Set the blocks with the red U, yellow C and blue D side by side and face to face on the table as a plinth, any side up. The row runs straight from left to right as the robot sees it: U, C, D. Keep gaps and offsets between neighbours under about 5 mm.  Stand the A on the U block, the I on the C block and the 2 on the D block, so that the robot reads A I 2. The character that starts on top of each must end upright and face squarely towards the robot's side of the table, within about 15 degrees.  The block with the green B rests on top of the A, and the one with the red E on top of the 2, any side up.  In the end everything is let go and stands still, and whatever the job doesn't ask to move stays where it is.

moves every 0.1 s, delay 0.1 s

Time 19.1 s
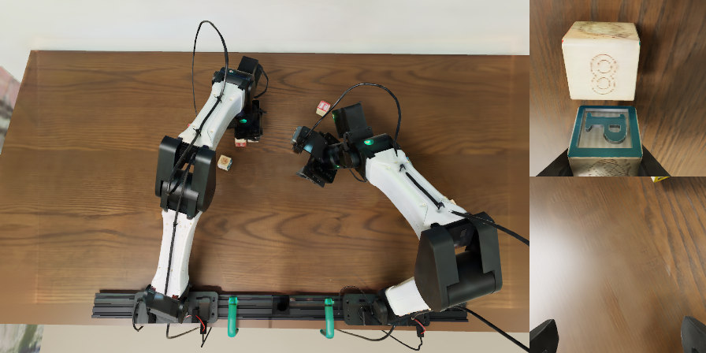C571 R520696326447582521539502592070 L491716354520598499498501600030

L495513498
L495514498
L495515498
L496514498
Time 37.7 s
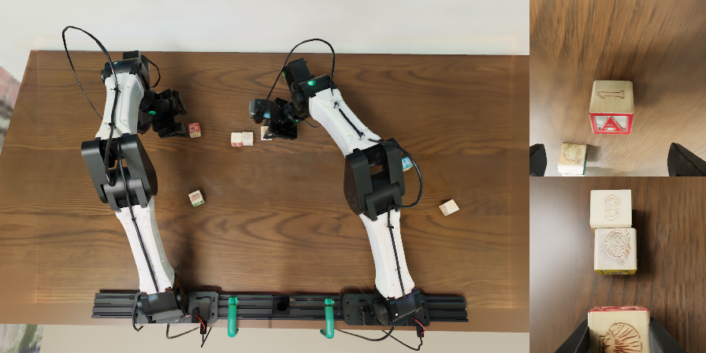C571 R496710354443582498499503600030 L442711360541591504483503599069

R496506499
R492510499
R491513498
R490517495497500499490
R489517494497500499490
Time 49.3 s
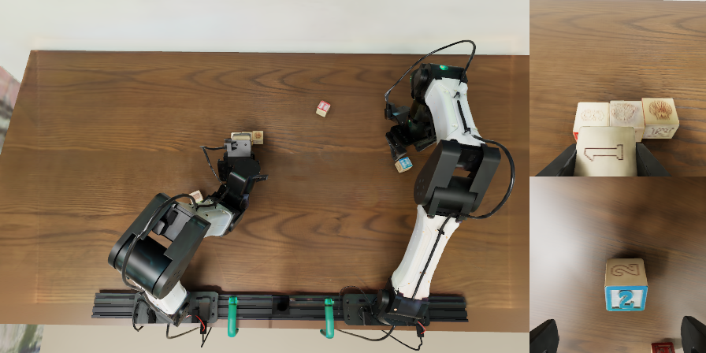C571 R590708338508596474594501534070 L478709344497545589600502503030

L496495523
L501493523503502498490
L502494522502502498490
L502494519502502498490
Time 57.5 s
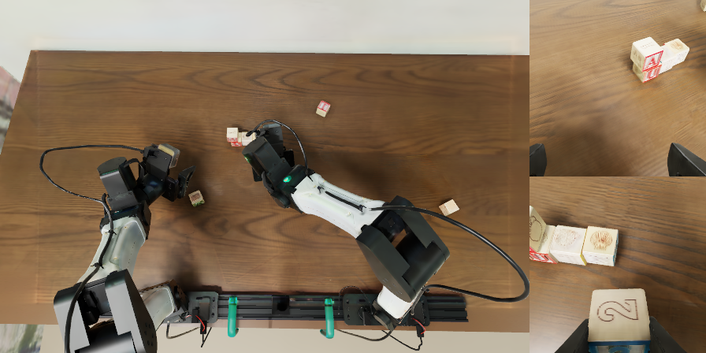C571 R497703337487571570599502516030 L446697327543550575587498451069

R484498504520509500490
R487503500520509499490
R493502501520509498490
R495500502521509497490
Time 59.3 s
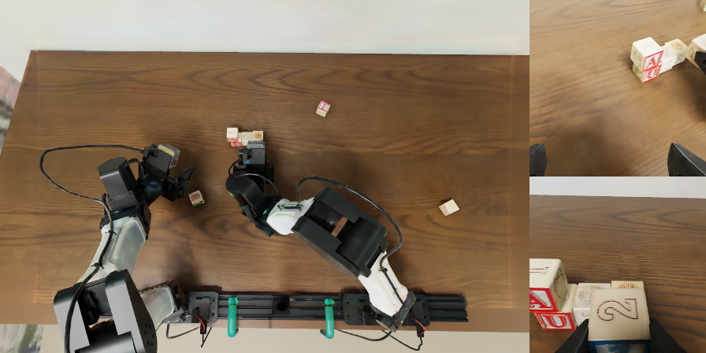C571 R489707342498529596600499502030 L446697327543550575587498451069

R497493502
R498496501
R499498500
R499499500
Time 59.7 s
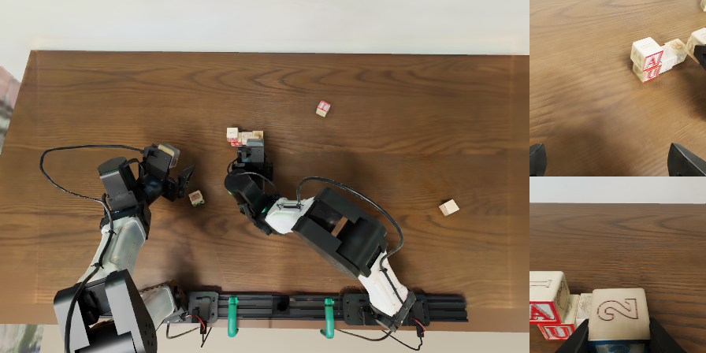C571 R488705343499527596600500501030 L446697327543550575587498451069

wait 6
R502500509500499500504
R505500516
R505501517499499500490
R507507518
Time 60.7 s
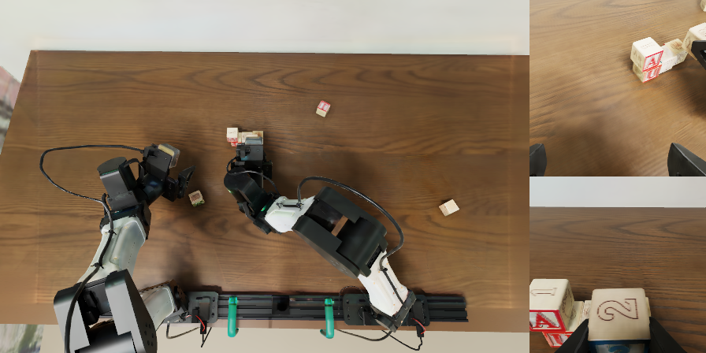C571 R488704345498526596600500502030 L446697327543550575587498451069

R506509517
R505512515
R505510513
R504507511499499500504
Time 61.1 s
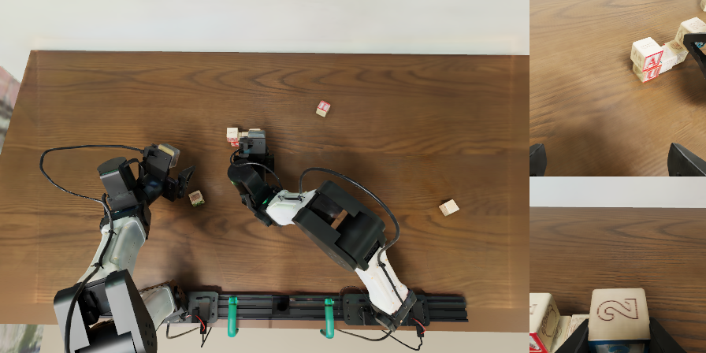C571 R489706349499527596600500502030 L446697327543550575587498451069

R503507510
R503508510500499500490
R503510510
R504510509
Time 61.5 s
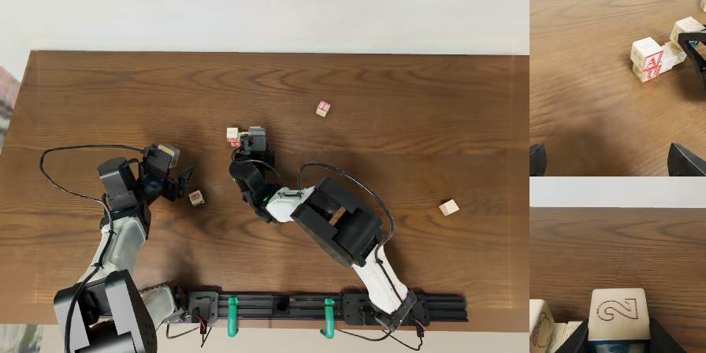C571 R489707351498527596600500502030 L446697327543550575587498451069

R504507507
R503504505
R503503505499499501504
R503503505499499501490
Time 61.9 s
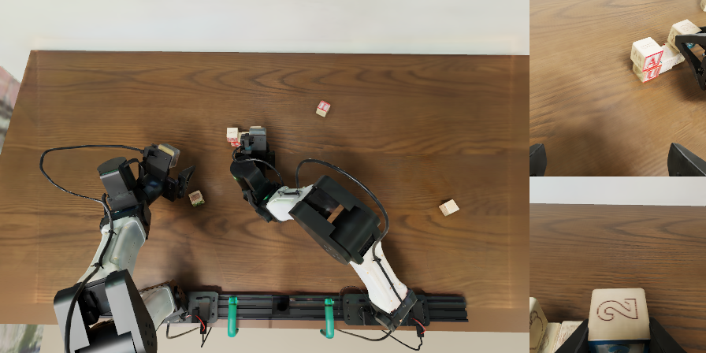C571 R489708352498527596600499502030 L446697327543550575587498451069

R503503504499500501493
R503503503499500500493
R501502501499500500493
R500502501
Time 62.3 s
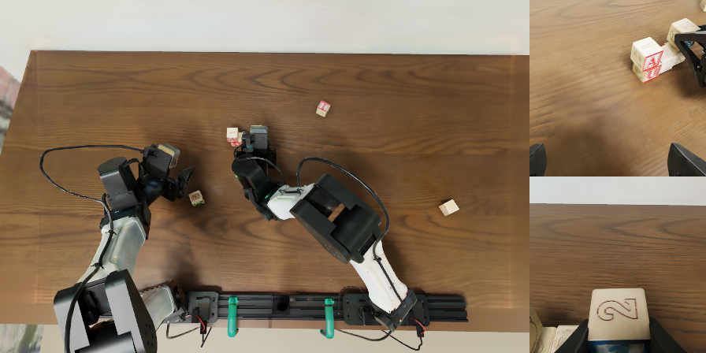C571 R490708353498527596600499502030 L446697327543550575587498451069

hold
R501502500
R501502500
hold
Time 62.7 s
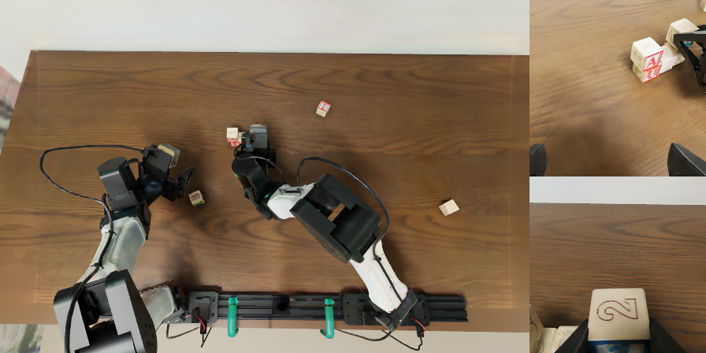C571 R490709353498528596600499503030 L446697327543550575587498451069

hold
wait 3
R503501501
R505502501
R505503501
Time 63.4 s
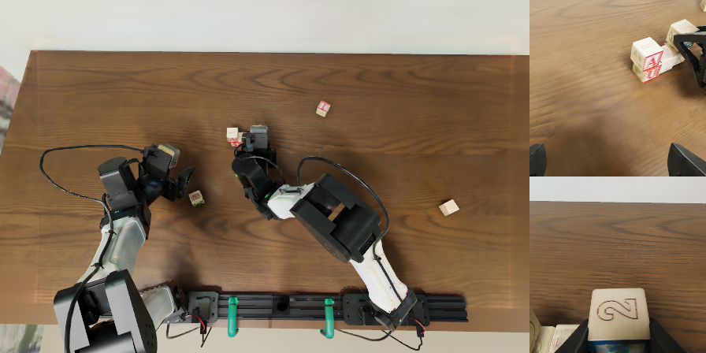C571 R490709354498528596600499502030 L446697327543550575587498451069

R503503500
R502503498
R501503498
R501502498
R501502498
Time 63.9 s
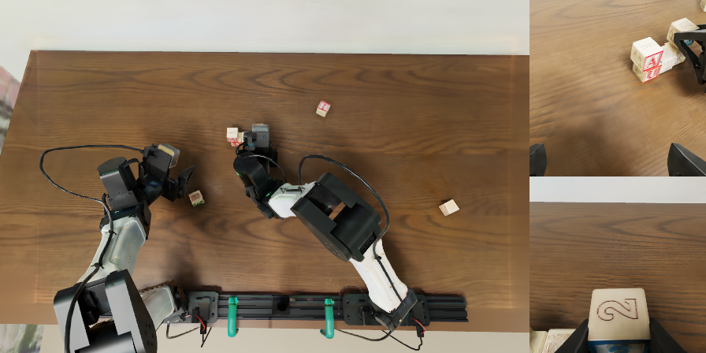C571 R491709354498528596600500502030 L446697327543550575587498451069

R502503497
R502503497
R502504497
R502503498
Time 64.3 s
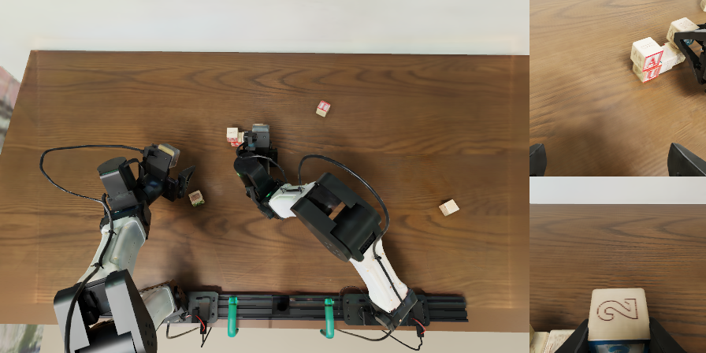C571 R491709354498528596600500502030 L446697327543550575587498451069

R501502498
hold
hold
hold
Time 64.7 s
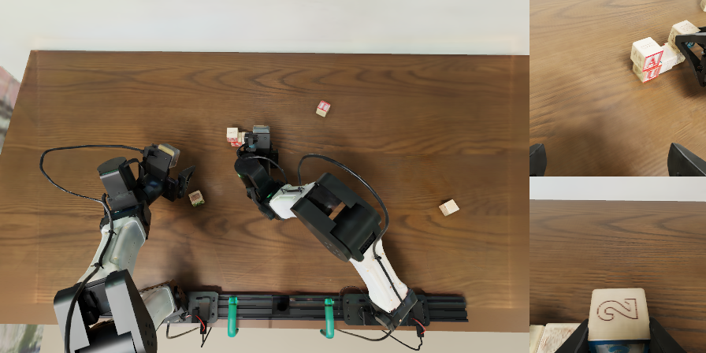C571 R492710354498528596600500502030 L446697327543550575587498451069

hold
R500502500
R500504500
R500504500500500499531
R500504499499500499531
R500503499499500499517 L507495504493497504500
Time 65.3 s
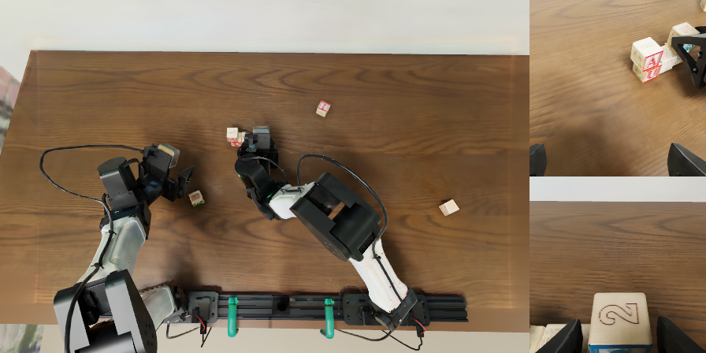C571 R491710354498528596600500502051 L446697327543550575587498451069

R500502500 L514489509486494507500
R497490492500499500500 L521488520484492510500
R493478484501498501500 L520491529484489512500
R495469480 L521500530482486511500
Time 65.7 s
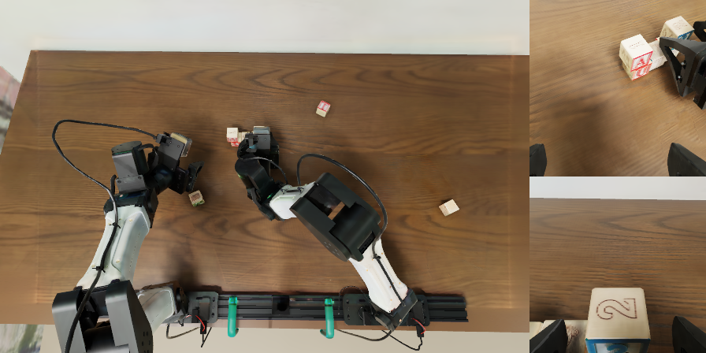C571 R492712353498529596600498502060 L453693330539563567588496452069

R492455479504499504500 L520508530481485510500
R493453481505500505500 L518506528485485509500
R505455483501500505500 L518503529485485509500
R517458484497500504500 L520503529483485509500
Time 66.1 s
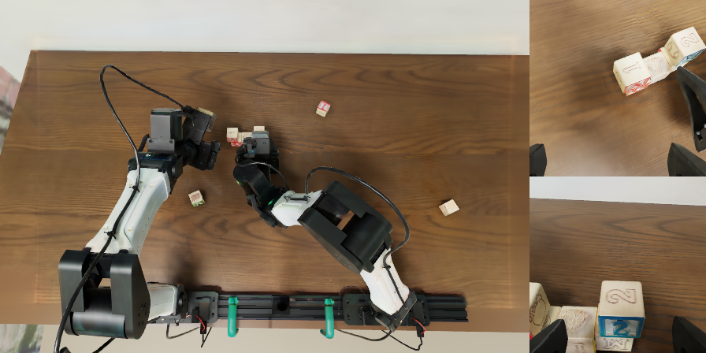C571 R492705347496530595600497505060 L463693340527579556592497460069

R515461489499500505500 L516502525487487507500
R519465491500499507510 L511503520489488506500
R529477489497498505510 L507504514488488506500
R539484488495498504505 L510504516488488506500
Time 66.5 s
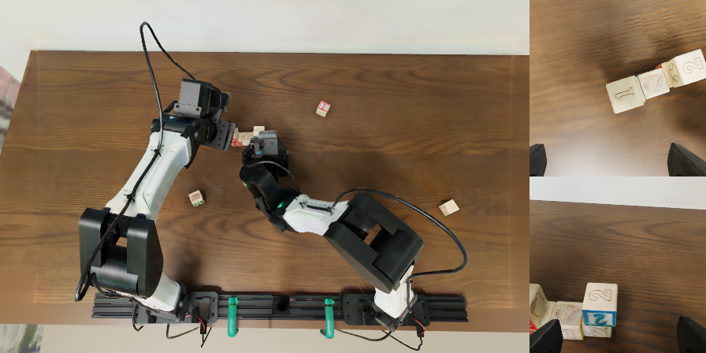C571 R500698341496536593600496506070 L469693348515589543596498471069

R538481489496497505500 L510505514487489505500
R536482488497496505500 L508507512487489505500
R535485487496495505500 L507508511487489504500
R536488486495495503500 L507510508487490504500
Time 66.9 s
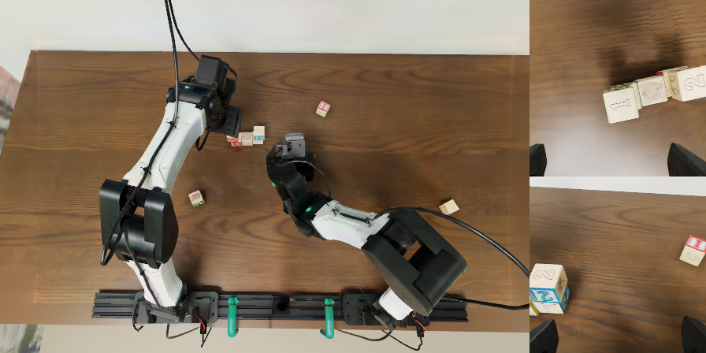C571 R513696337495541591600498507070 L472692351508595531598498480069

R535488486496494503500 L506512506486491504500
R534488486496494502500 L506513505486491504500
R534489486496493502500 L505514504486491503500
R533490486496493502500 L505514503485491503500
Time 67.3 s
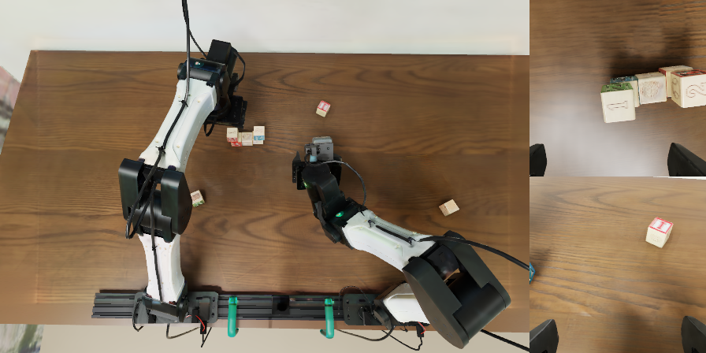C571 R527696333493548587600499509070 L473694353503599516599499489069

R533491486496493501500 L505515502485491502500
R532492486496492501500 L505516503489493502500
R532492486497492501500 L505516501493495501500
R531492486497491501500 L504515499494497501500
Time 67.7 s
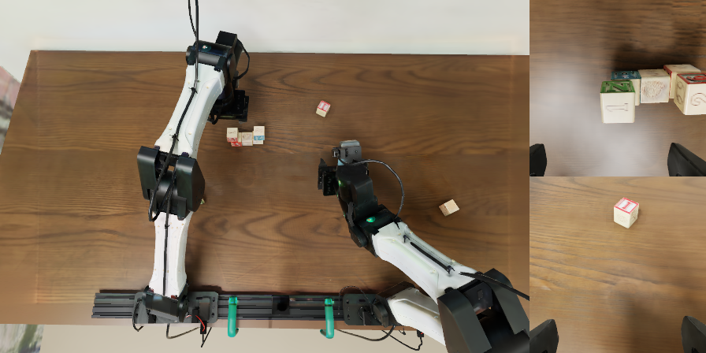C571 R542695328491555583599500511070 L473696355500600504600500496069

R530493485496491500500 L503514497495498501500
R529493485497490500500 L503515497496499501500
R529492485497490500500 L503516496496499501500
R529489488499489499500 L503517495496499501500
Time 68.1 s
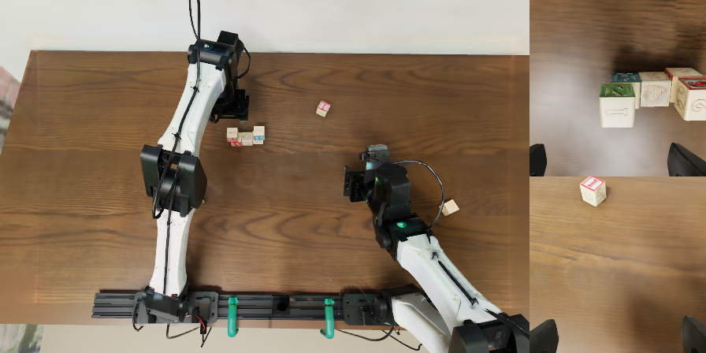C571 R559696323490562577599500513070 L473696355500600503600500498069

R528484492500489499500 L502517494495499501500
R528478495502488499500 L502516492494500501500
R515473502505489499500 L502514492495500501500
R515473504506489498500 L502514493495500501500
